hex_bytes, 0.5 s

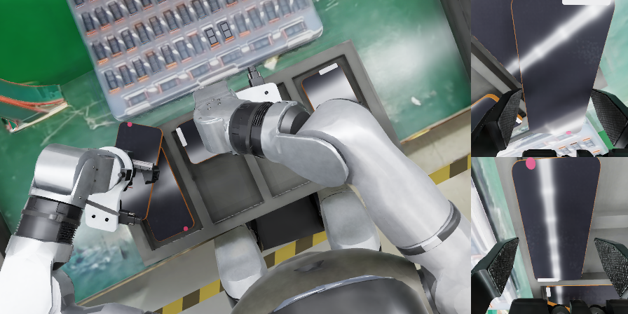R -52 684 86, 0 100 1, 35 1 -94, 81. L -215 673 3, 1 100 2, -98 0 20, 74. Camera 741, -6 100 4, 100 6 0

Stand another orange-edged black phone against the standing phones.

9288397BB7F87FFA5400279670C7E97FE7FE98999B
